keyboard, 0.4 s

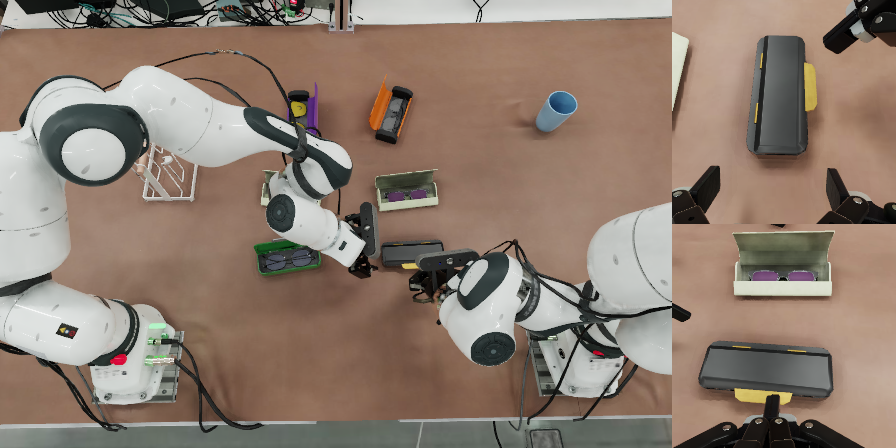R 214 943 235, -8 81 59, 99 -1 15, 0. L 89 974 287, 57 82 3, 5 0 -100, 89. Camera 1024, -1 94 35, 100 1 0

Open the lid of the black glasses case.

R> d1 f12 s1 L> d7 f4 s7 i1 l1
